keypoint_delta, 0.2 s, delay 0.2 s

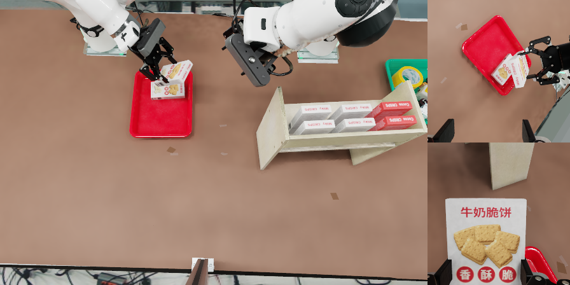R -144 780 523, 60 76 -24, -38 1 -92, 75. L 58 581 430, -44 85 28, -63 -52 58, 80. Camera 1045, 0 95 32, 100 -1 0

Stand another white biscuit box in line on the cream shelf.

R507463513523474472516474485 L455516539470474479475491523
